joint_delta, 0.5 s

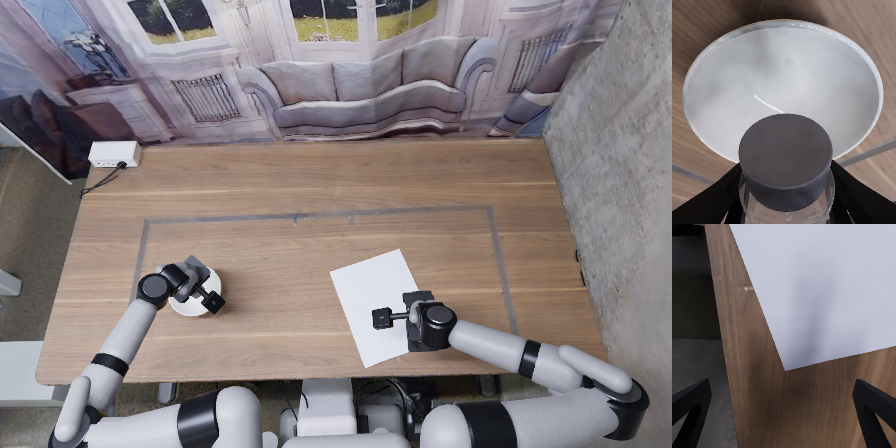R joints -54 74 -75 -142 -7 58 -59, 293 -184 140, -3 0 -100, 100 0 -3, 89. L joints -13 79 -16 -115 -41 -19 -71, 437 380 107, 17 22 -96, -76 65 2, 45. Camera 37 5 1221, 45 -1 -89, -4 -100 -1

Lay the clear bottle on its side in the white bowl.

L520460494529459495518489
